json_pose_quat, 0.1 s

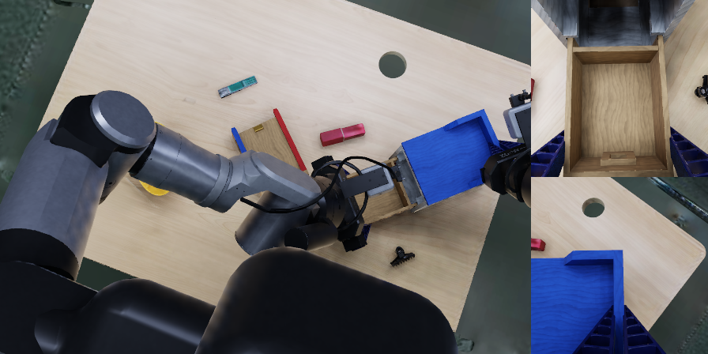R 456 -232 143, 44 39 -81, 66 -75 0, 9. L 315 -67 46, 35 -43 -83, -76 -65 2, 88. Camera 118 24 1226, 15 6 -99, 35 -94 0
{"right": {"position": [0.456, -0.232, 0.143], "rotation": [0.108, -0.889, -0.339, -0.289], "gripper": 0.009}, "left": {"position": [0.315, -0.067, 0.046], "rotation": [0.129, 0.872, -0.395, 0.259], "gripper": 0.088}}

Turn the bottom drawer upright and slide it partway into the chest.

{"right": {"rotation": [0.109, -0.889, -0.338, -0.289], "gripper": 0.000}, "left": {"position": [0.321, -0.071, 0.046], "rotation": [0.127, 0.872, -0.394, 0.260], "gripper": 0.048}}
